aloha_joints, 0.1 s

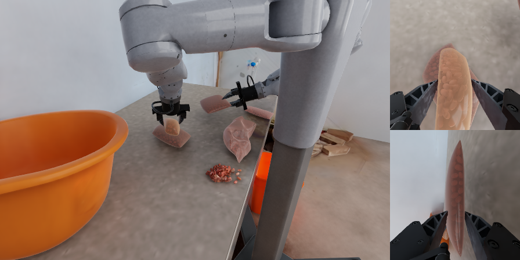R joints -81 -19 31 -110 140 -2 14, 387 -138 97, 69 63 -36, -27 -24 -93, 28. L joints 8 -32 22 -105 -94 38 16, 426 168 72, 33 -24 -91, -59 -81 0, 62. Camera -205 701 486, 60 -64 -47, -73 -68 0
[0.141, -0.553, 0.384, -1.838, -1.634, 0.656, 0.277, 0.75, -1.411, -0.335, 0.548, -1.912, 2.451, -0.035, 0.236, 0.34]

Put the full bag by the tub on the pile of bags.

[0.108, -0.529, 0.373, -1.865, -1.655, 0.697, 0.279, 0.26, -1.411, -0.335, 0.548, -1.912, 2.451, -0.035, 0.236, 0.00]
